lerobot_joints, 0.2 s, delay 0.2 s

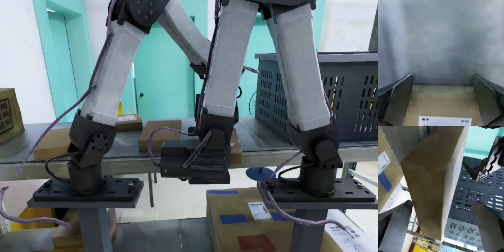R joints 90 108 28 -8 75 -2, 166 -59 24, 96 0 -26, 26 1 96, 87. L joints -46 116 75 -17 -28 -36, 362 -60 30, 67 -1 -75, -3 -100 -1, 87. Camera -415 8 285, 95 3 -31, 3 -100 -1
{"right_j1.pos": 89.5, "right_j2.pos": 108.0, "right_j3.pos": 28.3, "right_j4.pos": -8.5, "right_j5.pos": 74.8, "right_j6.pos": -2.0, "right_grip.pos": 100, "left_j1.pos": -46.2, "left_j2.pos": 116.0, "left_j3.pos": 74.8, "left_j4.pos": -16.6, "left_j5.pos": -28.1, "left_j6.pos": -36.0, "left_grip.pos": 100}

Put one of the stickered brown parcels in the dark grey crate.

{"right_j1.pos": 89.5, "right_j2.pos": 106.3, "right_j3.pos": 28.6, "right_j4.pos": -10.7, "right_j5.pos": 74.4, "right_j6.pos": -2.2, "right_grip.pos": 54, "left_j1.pos": -45.7, "left_j2.pos": 115.3, "left_j3.pos": 77.2, "left_j4.pos": -19.6, "left_j5.pos": -27.6, "left_j6.pos": -35.6, "left_grip.pos": 100}
